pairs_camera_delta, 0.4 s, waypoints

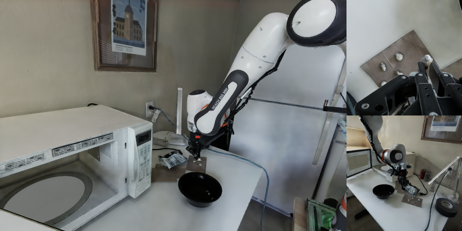R 122 207 854, 7 89 46, -76 34 -55, 14. Camera 522, 6 -96 -27

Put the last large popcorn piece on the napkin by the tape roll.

position x=-18 y=+42 z=+65 rotation rx=+0.5 ry=-1.1 rz=+0.3 grip=+1
